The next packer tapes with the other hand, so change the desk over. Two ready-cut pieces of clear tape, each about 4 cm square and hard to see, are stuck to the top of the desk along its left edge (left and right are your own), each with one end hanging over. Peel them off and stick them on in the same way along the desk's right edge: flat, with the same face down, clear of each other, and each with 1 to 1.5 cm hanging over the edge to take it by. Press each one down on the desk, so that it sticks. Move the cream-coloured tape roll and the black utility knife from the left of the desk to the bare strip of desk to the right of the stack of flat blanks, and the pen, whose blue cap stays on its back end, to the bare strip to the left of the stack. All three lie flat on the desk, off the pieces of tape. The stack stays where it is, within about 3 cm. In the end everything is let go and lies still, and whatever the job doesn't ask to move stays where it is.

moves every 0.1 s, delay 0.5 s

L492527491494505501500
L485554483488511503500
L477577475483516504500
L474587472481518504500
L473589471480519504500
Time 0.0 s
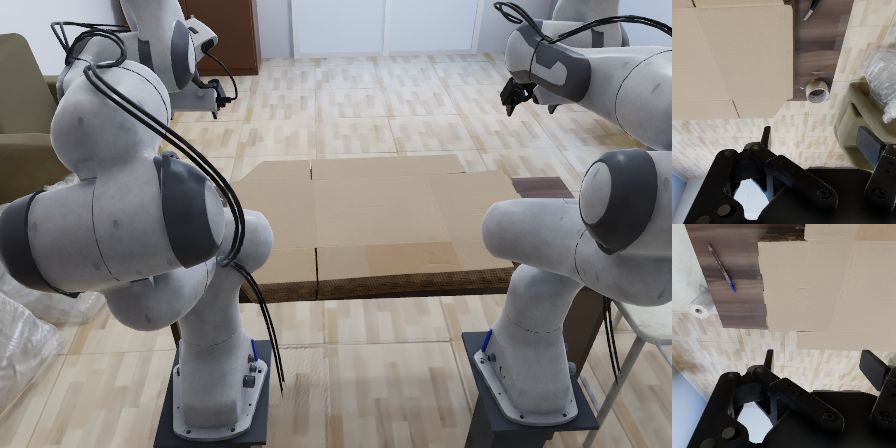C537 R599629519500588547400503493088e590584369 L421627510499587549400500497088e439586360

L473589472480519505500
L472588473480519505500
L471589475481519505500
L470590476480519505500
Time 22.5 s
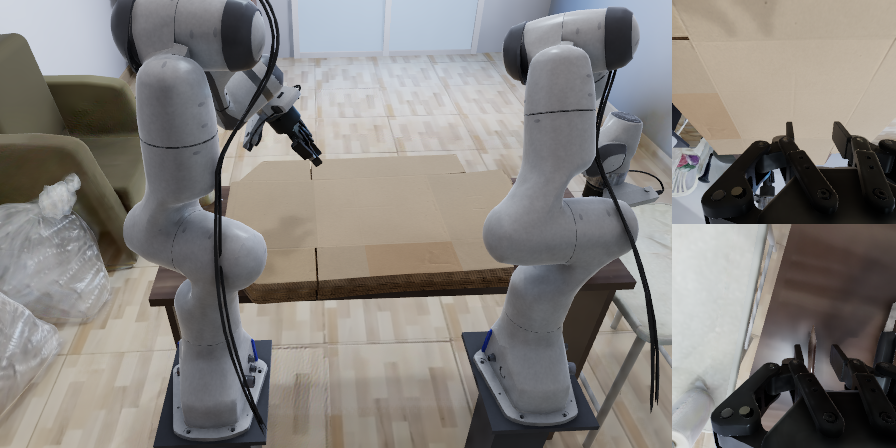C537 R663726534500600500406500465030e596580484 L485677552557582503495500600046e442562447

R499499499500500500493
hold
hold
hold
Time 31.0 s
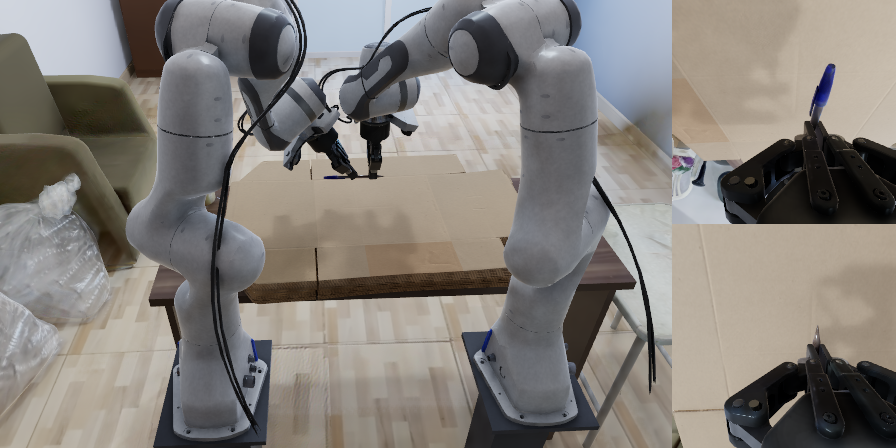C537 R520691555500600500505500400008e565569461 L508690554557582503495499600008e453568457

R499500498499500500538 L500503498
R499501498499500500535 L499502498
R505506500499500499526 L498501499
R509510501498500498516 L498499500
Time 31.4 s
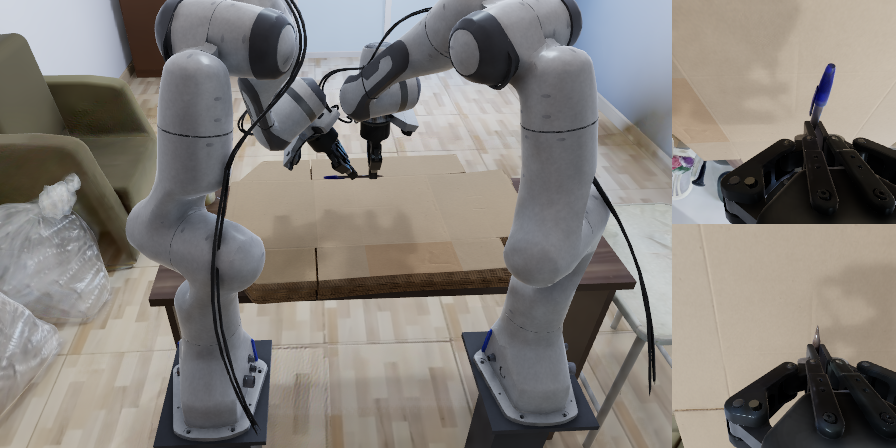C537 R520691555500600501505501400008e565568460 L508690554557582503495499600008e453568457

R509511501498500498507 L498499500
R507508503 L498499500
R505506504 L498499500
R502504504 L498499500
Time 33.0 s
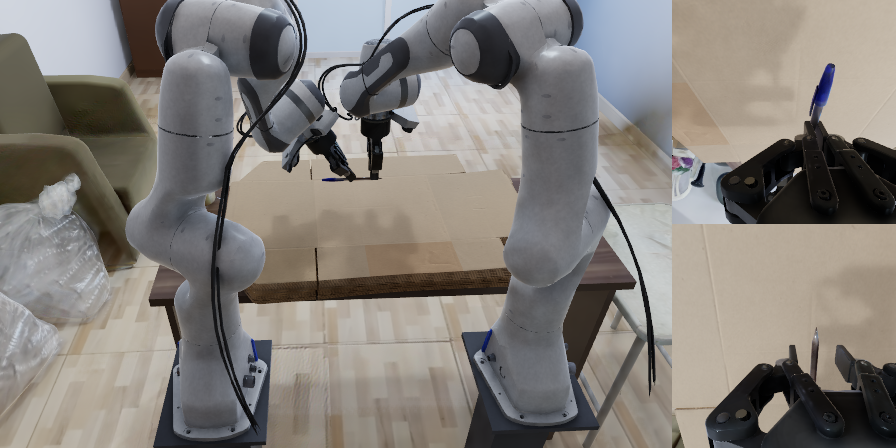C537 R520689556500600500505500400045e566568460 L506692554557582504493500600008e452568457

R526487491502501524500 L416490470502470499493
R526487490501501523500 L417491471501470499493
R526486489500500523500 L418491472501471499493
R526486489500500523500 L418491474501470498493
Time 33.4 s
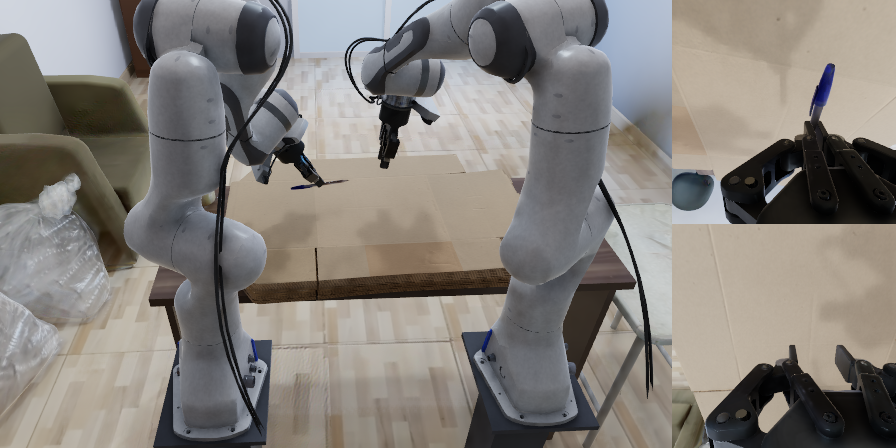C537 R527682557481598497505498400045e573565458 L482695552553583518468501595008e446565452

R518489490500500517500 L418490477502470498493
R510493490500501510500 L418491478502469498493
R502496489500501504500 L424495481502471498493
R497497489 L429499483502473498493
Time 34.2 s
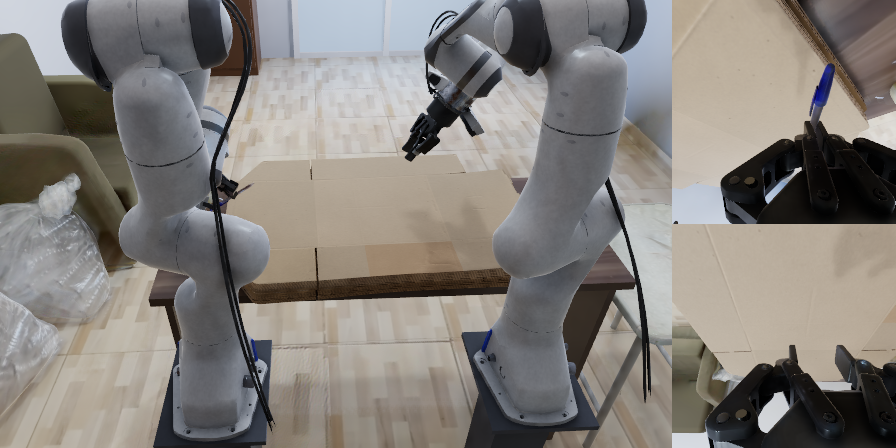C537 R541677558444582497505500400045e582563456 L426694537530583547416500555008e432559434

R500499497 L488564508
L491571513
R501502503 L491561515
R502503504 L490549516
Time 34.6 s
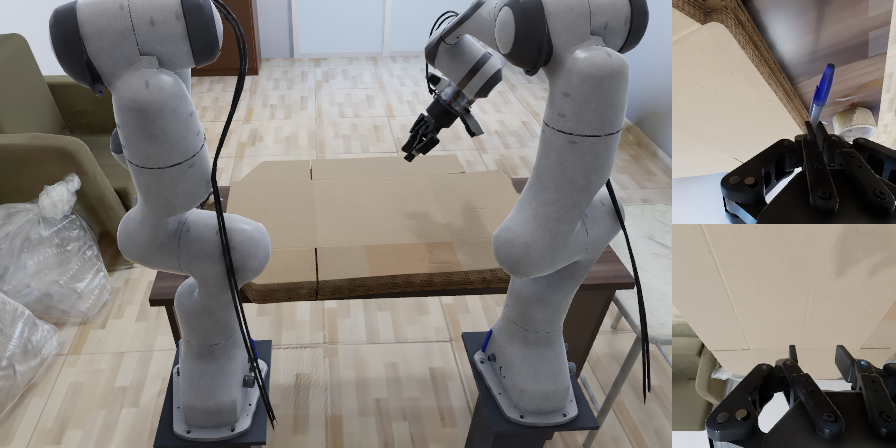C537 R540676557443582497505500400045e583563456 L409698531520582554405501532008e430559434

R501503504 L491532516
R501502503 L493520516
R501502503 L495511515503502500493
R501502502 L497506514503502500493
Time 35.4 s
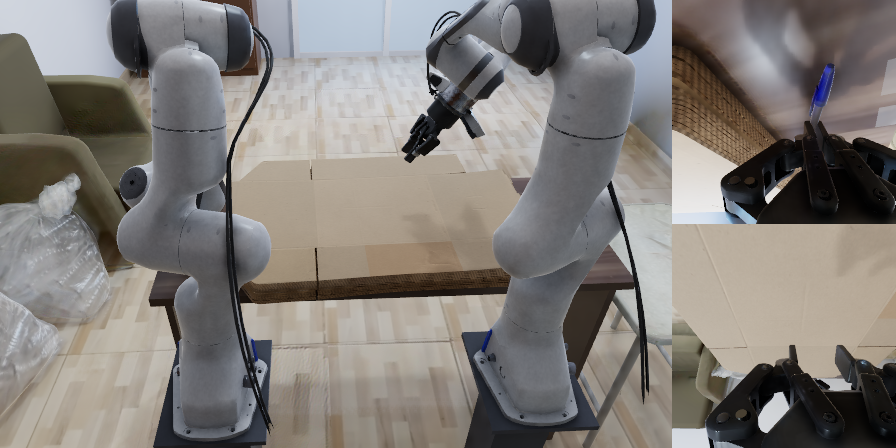C537 R540676555442582497505500400045e584562454 L405724529516584552404501528008e435569462

L499501512503502500527
L499502509502501500518
L499502506501501500509
R500499502 L500502503
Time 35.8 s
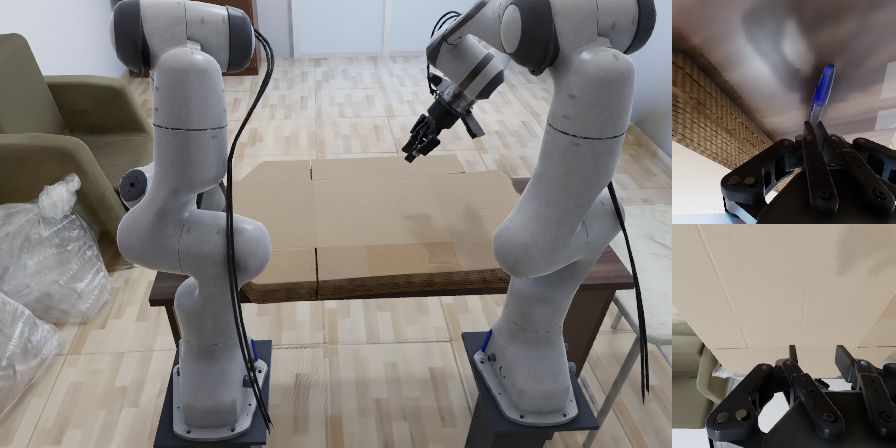C537 R540676555442582498505500400045e584562454 L405725529516583553404501528008e435570464

R500499502
R500499502
R500499502
hold
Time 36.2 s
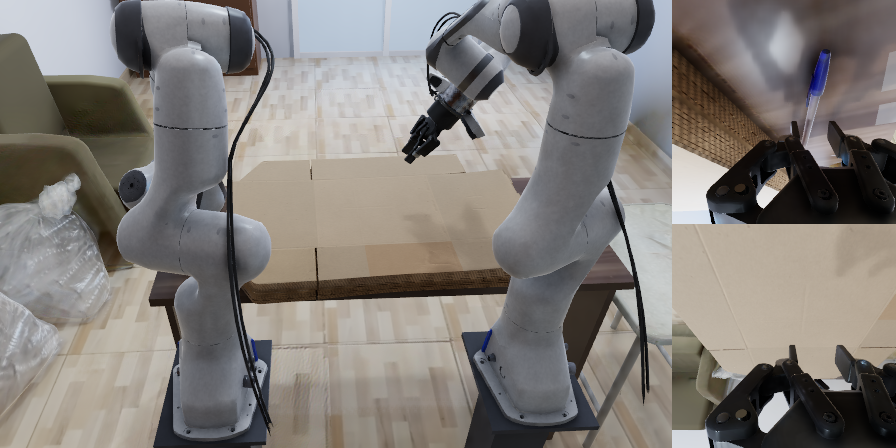C537 R540676555443582497505500400045e584562454 L405724532517582555404500529036e435570465

hold
hold
L500489499
L500478499
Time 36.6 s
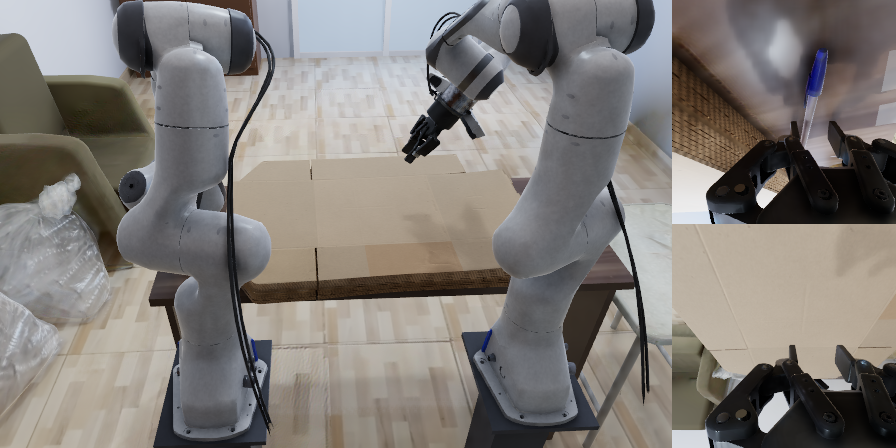C537 R540676555443582497504500400045e584562454 L404725532517582555405500530036e436571466

L500456502
L499435502499500500500
L493435522496504501514
L490442540495507502514
L483460561492511504511
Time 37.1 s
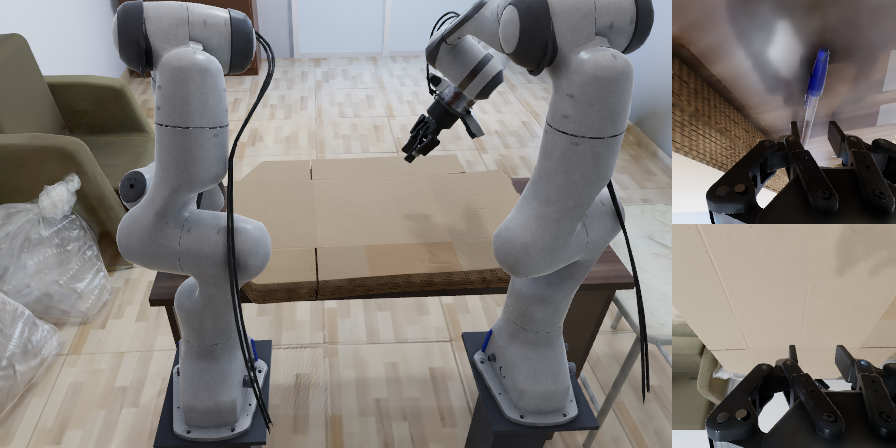C537 R540676556443582498504500400045e584562454 L405725533517582555405500530036e435570465

L475477576489512506500
L470490585487513507500
L467500590485514507500
L465508588485514508500
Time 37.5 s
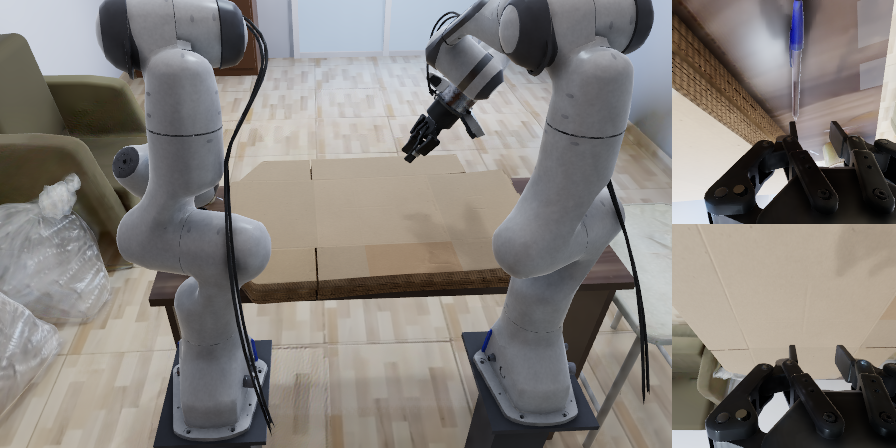C537 R540676556443582498504500400045e584562454 L403712538519583552406500534044e434566457

L464511586485513508500
L471516564488509507500e495550559
L477520544491505505500e494540544
L486517523493502503500
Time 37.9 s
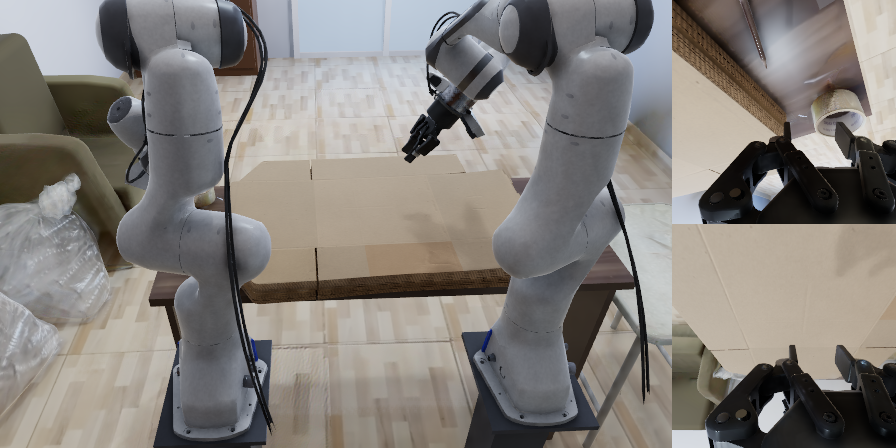C537 R540676556443582498504500400045e584562454 L398700559523587544412499548051e434568459

L491510511495501502500
L495503505496500501500
L497498503
L498497501
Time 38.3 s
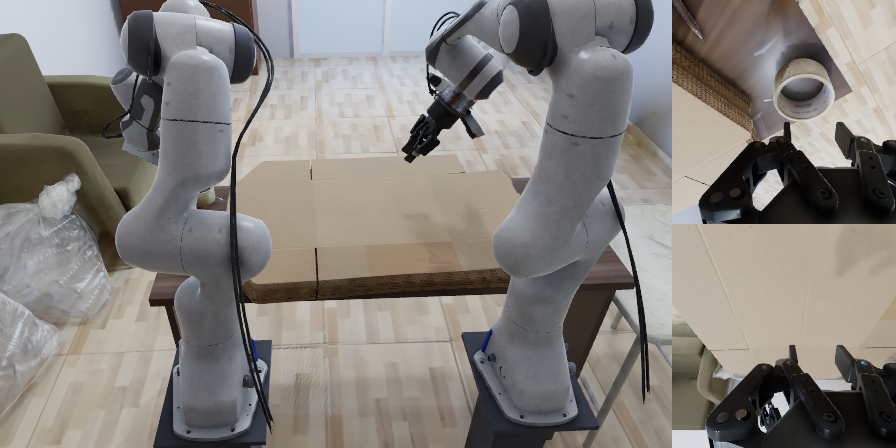C537 R540676556443582498504500400045e584562454 L391700581522592532420499560051e434579476

L498497501
L498498501
hold
hold
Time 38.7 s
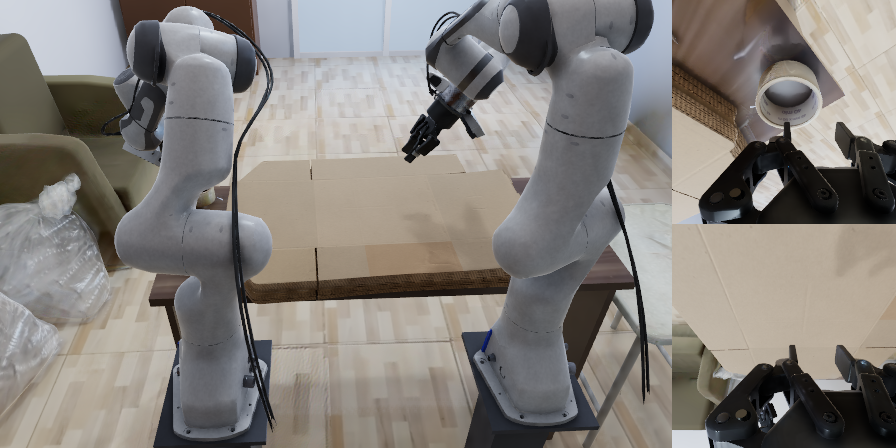C537 R540676556443582498504500400045e584562454 L388705585522593529421499561051e433585482

hold
hold
hold
hold
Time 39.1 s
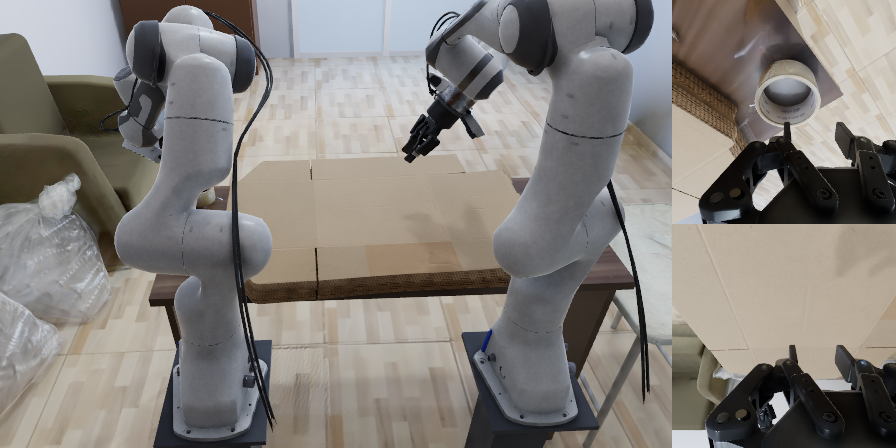C537 R540676556443582498504500400045e584562454 L388704585521594527421500561051e433585482

hold
hold
L498505502501500500487
L496512505501500500487
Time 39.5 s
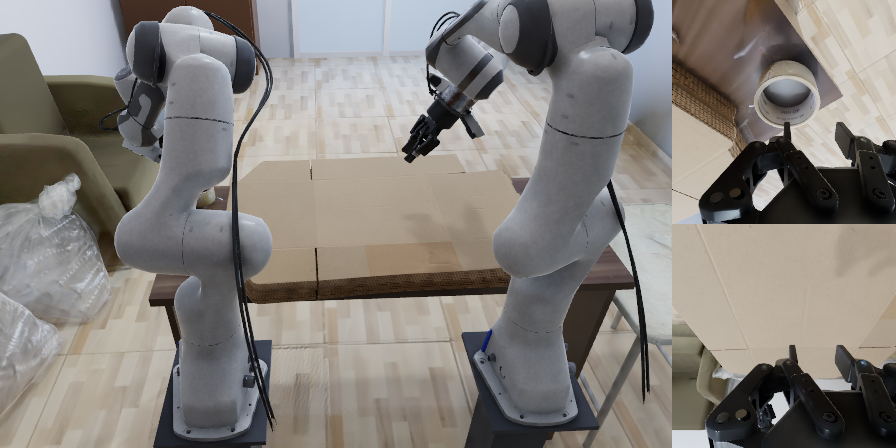C537 R540676555443582497504500400045e584562454 L388704585521594526420501561051e433585482

L494518509501500500491
L493522512
L495528511
L497532510
L498530509
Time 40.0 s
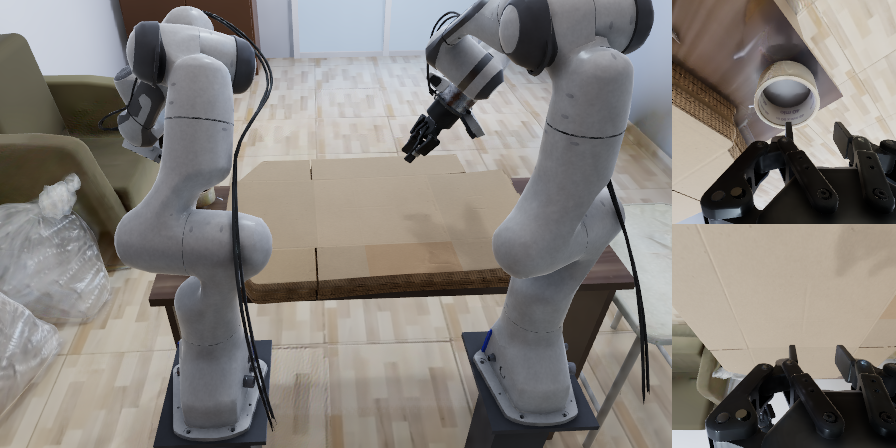C537 R540676556443582497504500400045e584562454 L388705585521594526420501561043e432586483

L498526508503501501500
L497519508504500501500
L497513509504500501500
L497508508505500501500
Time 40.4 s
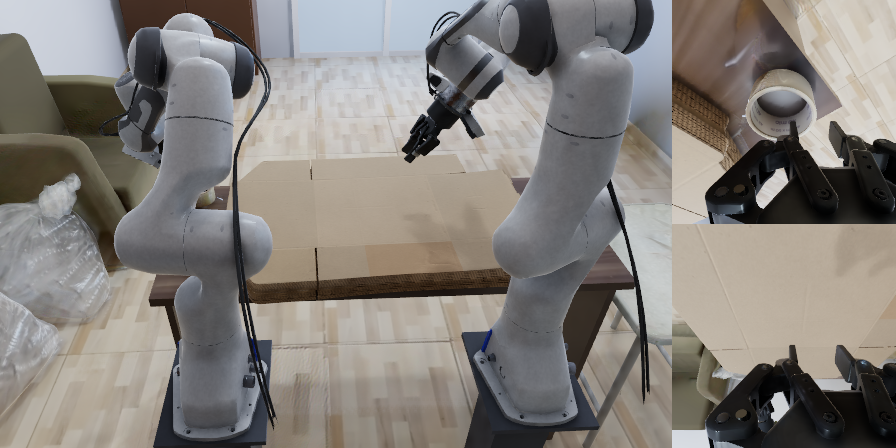C537 R540676556443582497504500400045e584562454 L386711586521595524420502560038e431589486

L497505508505500502500
L497503507505500502500
L498502507504501501500
L498501506504501501462
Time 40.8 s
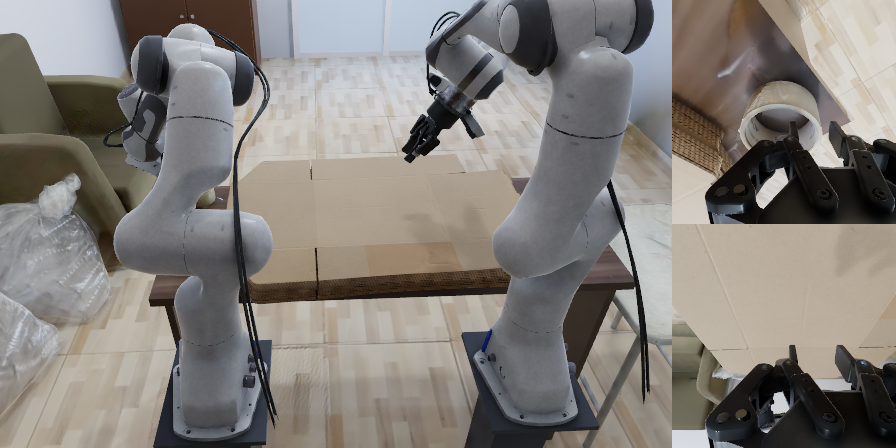C537 R540676556443582497504500400045e584562454 L386719586522595523420504560038e430594489

L498501506504501501462
L498501505504500501466
L499501505504500501475
L499501504504500501485
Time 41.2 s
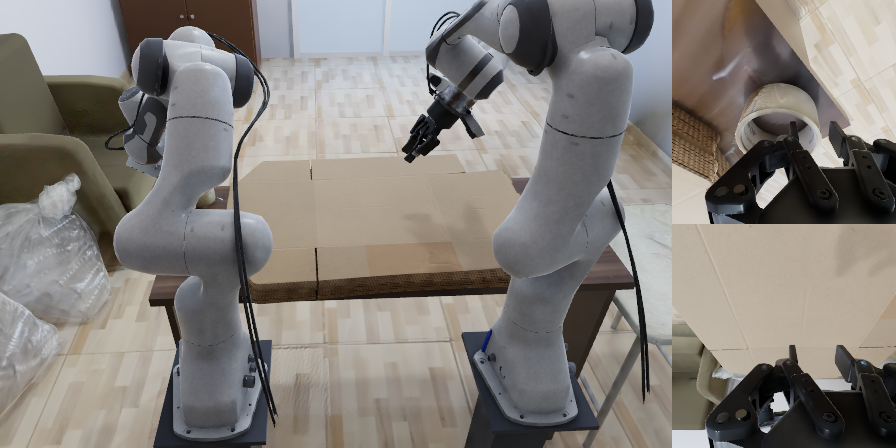C537 R540676556443582497504500400045e584562454 L386720587522595523420503560038e430595490

L499501502502500501492
L499501500501500501492
L500502499501500501492
L500502499
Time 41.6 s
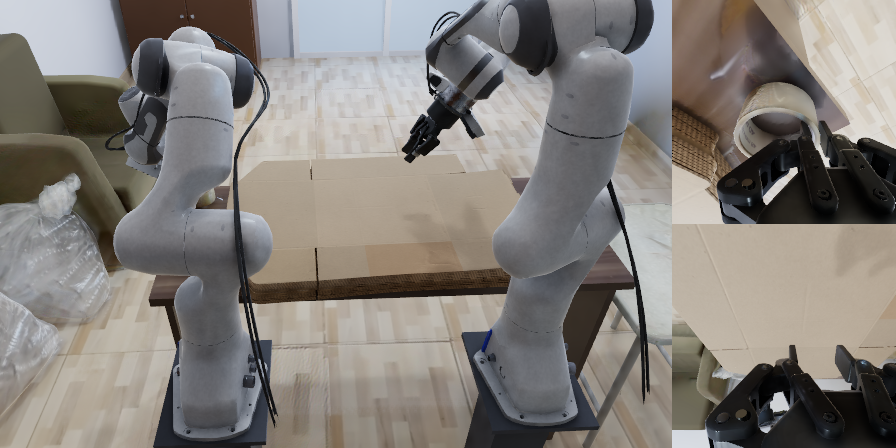C537 R540676556443582497504500400045e584562454 L386720587522595524420503560012e430595490

L500502498
L501502497
L501502497
L501502497
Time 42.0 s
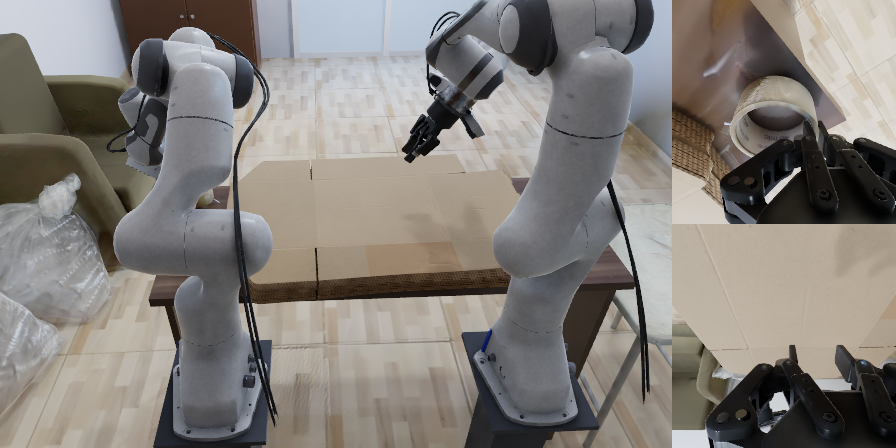C537 R540676556443582497504500400045e584562454 L386720589521594527421501561009e430595490

L501502497
L501502497
L501501497
L501501497
L501501497
L501501497
L501501497
L501491497
L501481497
L501453497
L501425497
L508408493498501499492
L518402487497502498492
L538419478496506497492
L554439471495509497492
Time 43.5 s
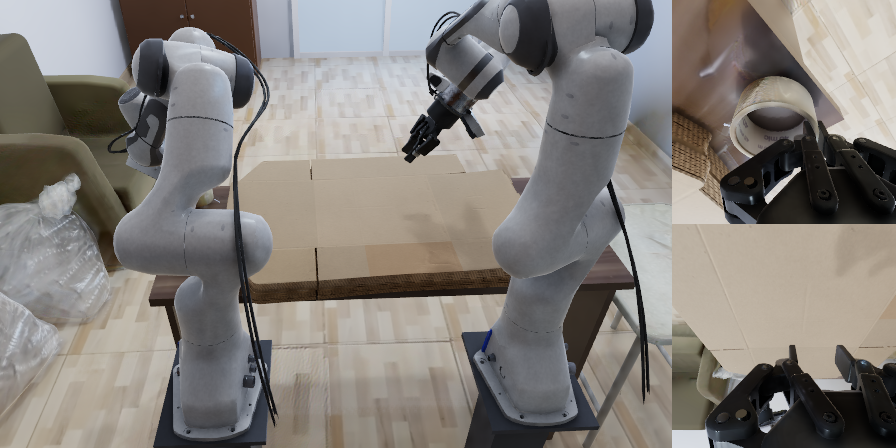C537 R540676556443582497504500400045e584562454 L385719589520594528420499561009e430594489

L574464465495514497492
L586481461495517498492e513465458
L592489459495519499492e512468459
L593491459496520499492
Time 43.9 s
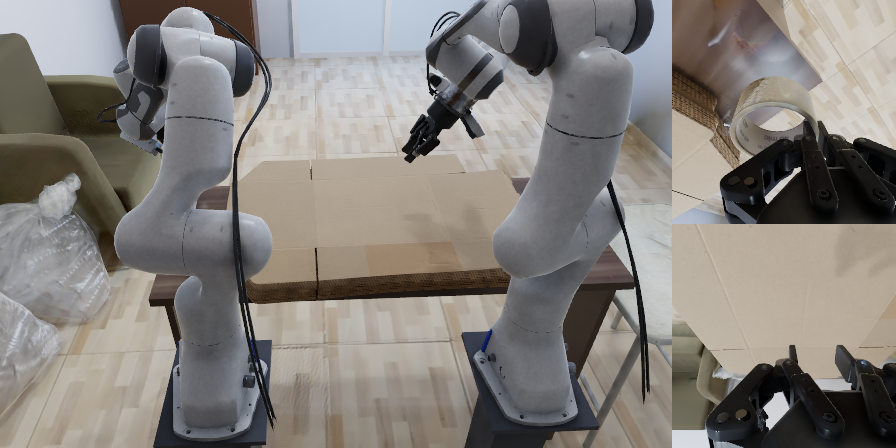C537 R540676556443582497504500400045e584562454 L386697592519593530422496563009e432586483

L590489461498520500492
L588488462499521501492
L586488462499521501492
L585489463499522501492
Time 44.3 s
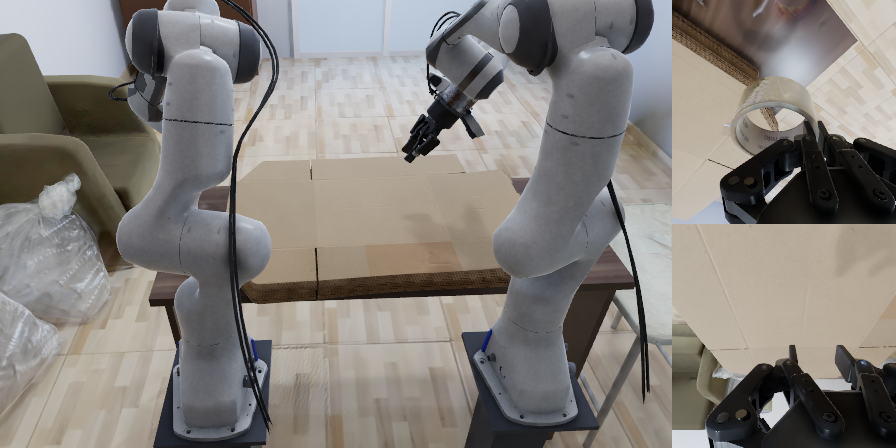C537 R540676556443582497504500400045e584562454 L406688588525594525432498574009e437577474

L584490464499522501492
L583490466499522502492
L582491467500521502492
L581491468500521502492
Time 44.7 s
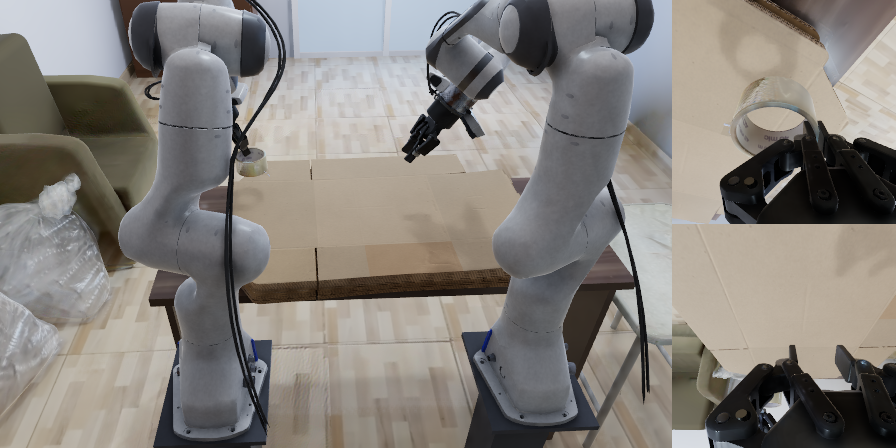C537 R540676556443582497504500400045e584562454 L436688580530594518449500586009e442572466

L580491471500520502492
L579492473500519502492
L580492483500513502492
L581491492500508502492
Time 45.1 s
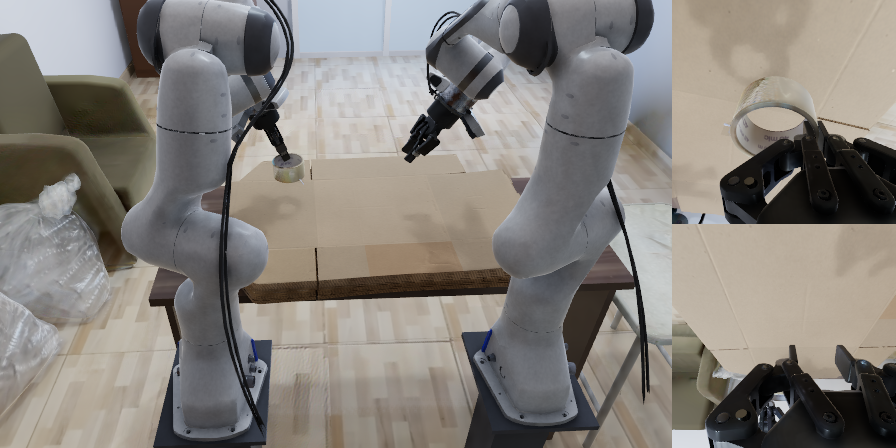C537 R540676556443582497504500400045e584562454 L465687573534593510470501595009e446569462

R477495489500499501491 L561492501499503503492
R454491478500499503491 L542496506499500504492e512509510
R438490471500500504494 L518499509499499504492e506507510
R431492468500502504500 L503499509498498504492
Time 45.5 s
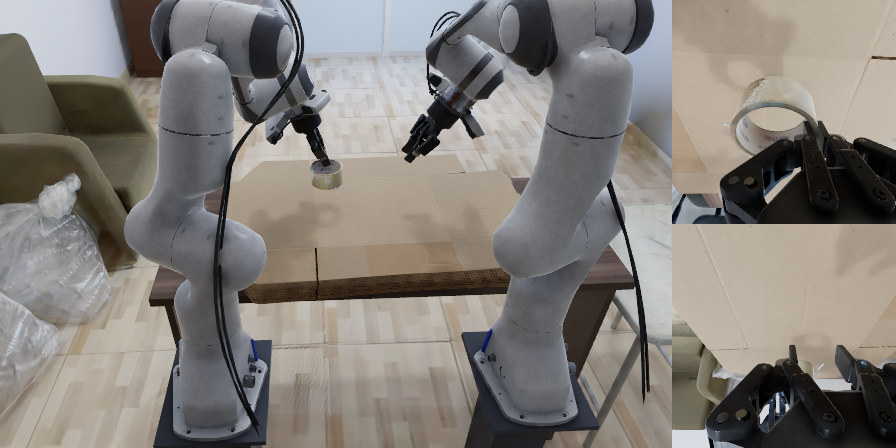C537 R540676556443582497504500400045e584562454 L493687564536593503490500600009e452569459

R444504475501503503500 L494498508498497503492
R457515482501504502500 L493497507498497503492
R473529491501505501500 L494496504498498503492
R482538498501505500500 L496496503498498503492
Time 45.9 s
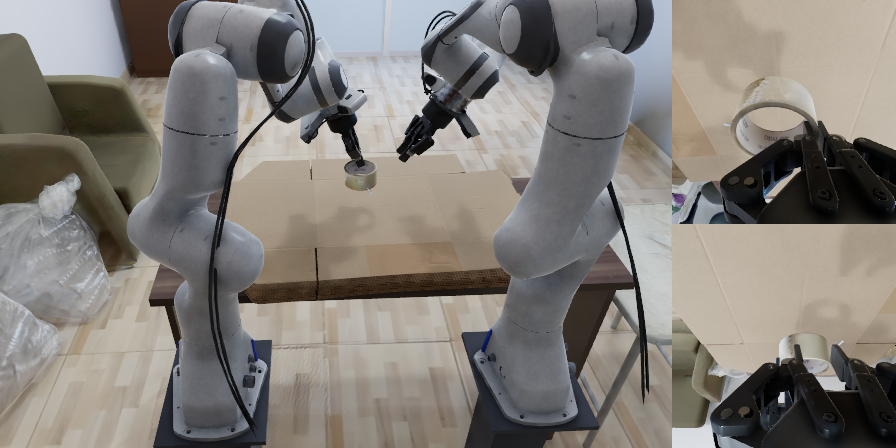C537 R534675553441581495507499400036e583562453 L514685562537593502497499600009e457570460

R489538503502504499500 L498496502498499502492
R492534506502503498500 L499498500
R495525507502502498500
R496516507503502499500 L499500498
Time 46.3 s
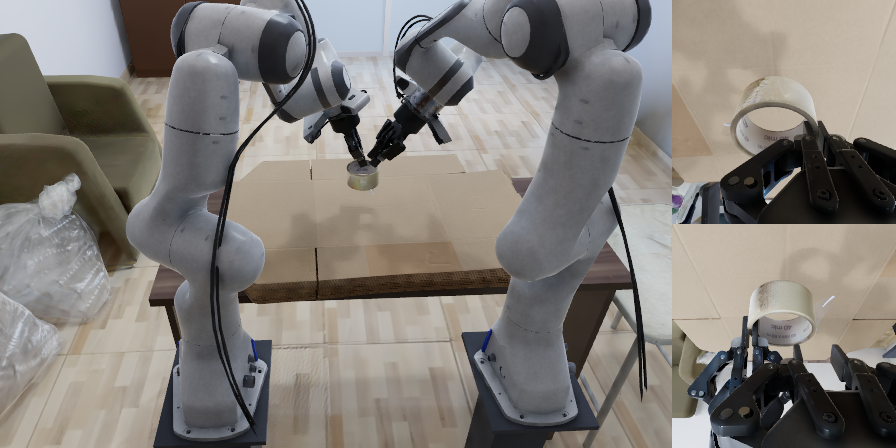C537 R516674544438578494509499400036e582561450 L514686563536593502497499600009e457571461

R497510508503502499500
R497507508503502499500
R497507508503502499464
R497507508503502499464
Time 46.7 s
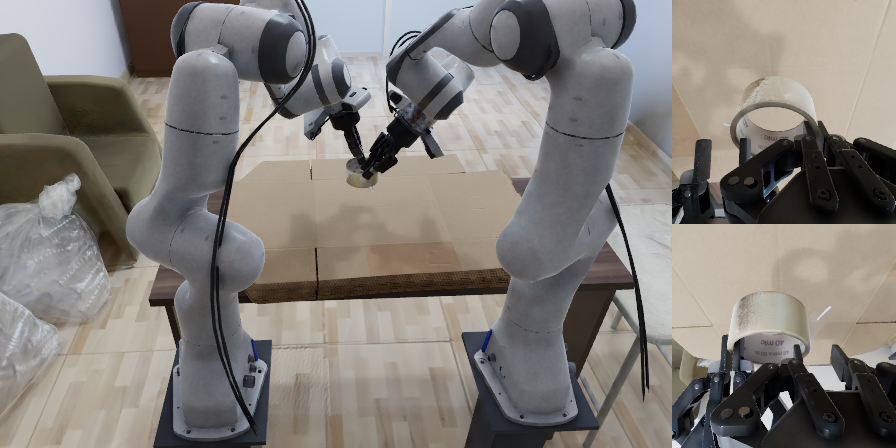C537 R513682542438578494506498400036e578562453 L513685564534594502495499600009e457571461

R497507506502501499468
R499506504501501499478
R501505504501501500481
R502504504501501500481
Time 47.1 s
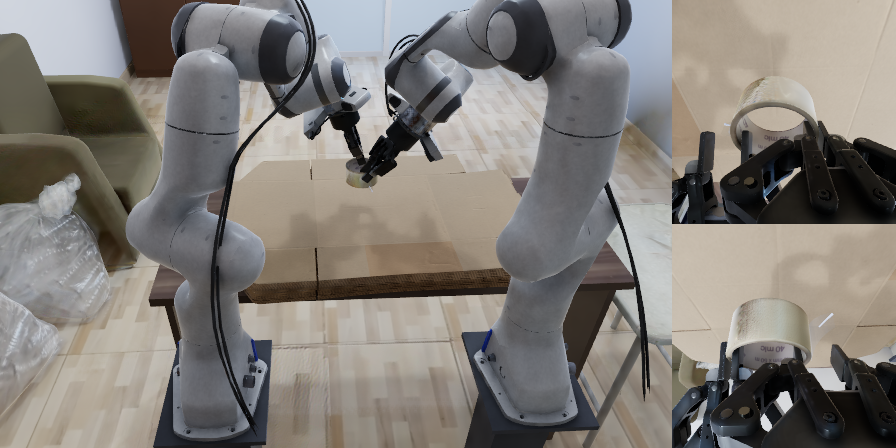C537 R512683542438578494506498400034e578563454 L513685564534594501495500600009e457571461

R502503504501501500481 L501498500
R503502504 L501498500
R503502503 L501498499
R503502503 L501498499
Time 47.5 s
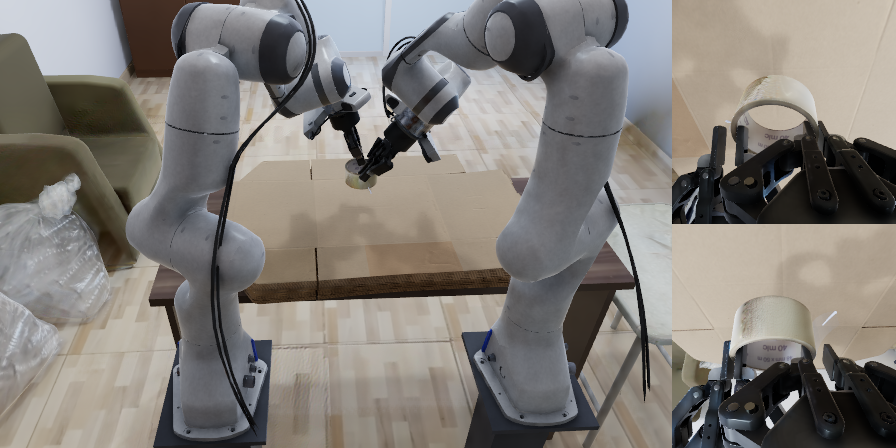C537 R511684543438578496505499400019e577563454 L513686564534594501496501600009e457571462

R503502503 L501498499
R503502503 L501498499
R503502503 L501498499
R503502503 L501498499
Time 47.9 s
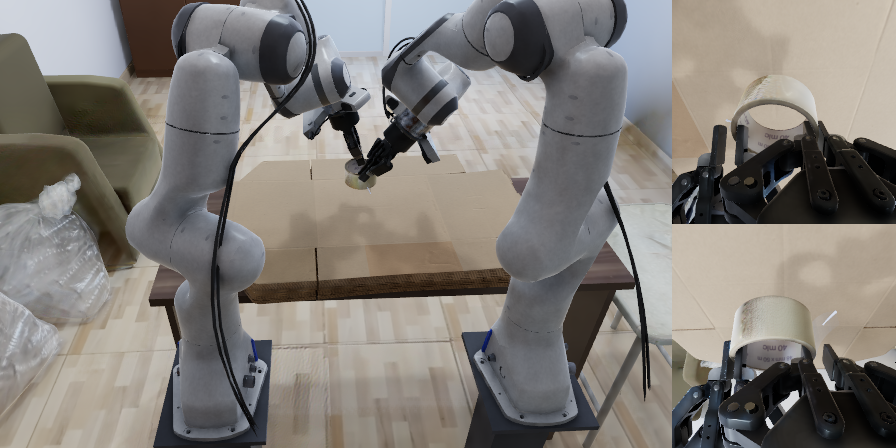C537 R511684543438578497505500400019e577563454 L513686564534594501496500600009e457571462

R503502503 L501498498
R503502503 L501498498
R503502502 L501498498
R503502502 L501498498
R503502502 L501498498
R502502502500500499517 L500499498
R502502502500500499517 L500499498
R502502502500500499517 L500499498
R501502500499500500509 L499500498
R499499498 L497503498
R499497498 L496505498
R499496498 L496504499
R500496499 L497504499
